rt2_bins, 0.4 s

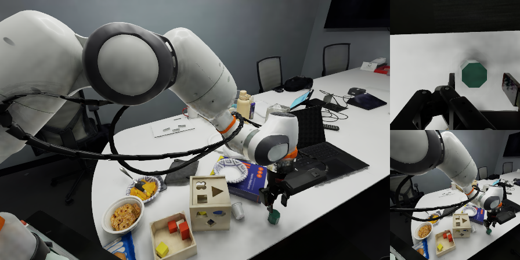R 486 -493 80, -15 -14 -98, -71 70 1, 61. Camera 23 -415 646, 77 38 -51, 42 -91 -5

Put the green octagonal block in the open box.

0 129 128 108 128 128 130 78
